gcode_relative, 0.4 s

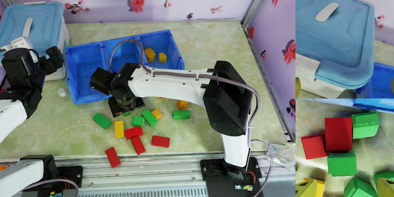R 223 46 71, 24 6 -97, 35 -94 3, 58. L 368 334 198, 92 22 -33, 30 -93 22, 93. Camera -106 -15 707, 50 -2 -87, -5 -100 0

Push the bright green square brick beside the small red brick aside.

T1 G91 G1 X-0.8 Y-0.4 Z-14.7 A0.3 B0.2 C0.5 S58.9
